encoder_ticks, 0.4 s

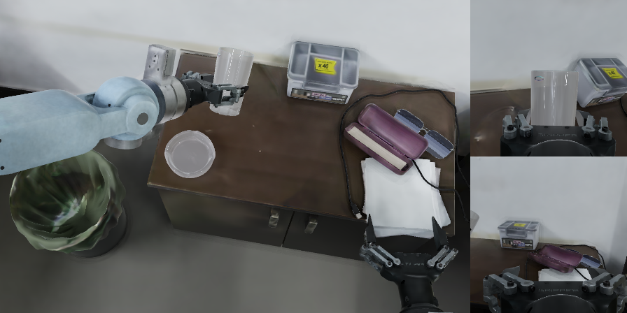R joints -98 78 33 127 9 -14 -3, 413 -216 556, 95 13 -29, 15 -99 2, 104. L joints -23 -43 81 -90 -111 6 -14, 639 119 516, 64 -43 -64, -33 -90 27, 69. Camera 114 11 1384, 39 7 -92, 19 -98 0
937,2941,2429,3499,2150,1891,2013,104,1785,1564,2972,1027,787,2115,1888,69

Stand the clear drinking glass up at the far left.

937,2941,2429,3499,2150,1891,2013,104,1874,1608,2960,1076,958,1923,2021,50
